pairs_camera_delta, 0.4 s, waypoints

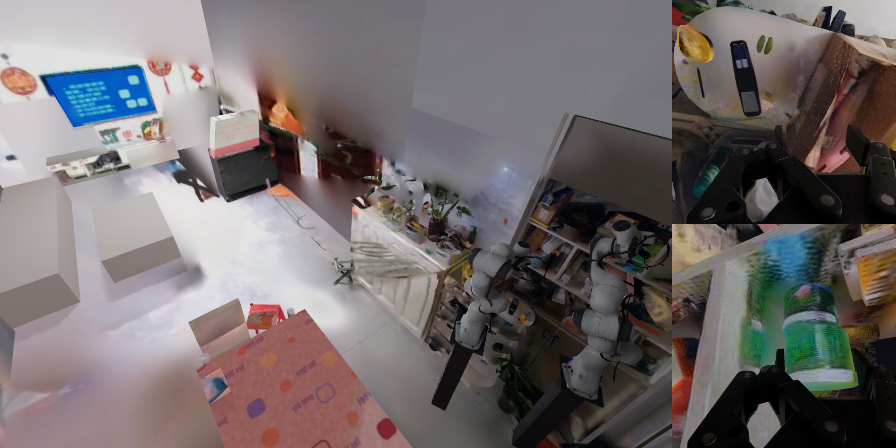R 1612 153 1677, 74 43 51, -18 -60 78, 63. L 1154 369 2123, 9 73 68, -72 -43 55, 64. Camera 1805, 0 -79 -61

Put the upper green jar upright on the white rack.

R: position x=-118 y=+39 z=-36 rotation rx=-1.3 ry=-10.2 rz=-4.7 grip=-40 | L: rotation rx=+0.0 ry=+0.1 rz=+0.0 grip=-1
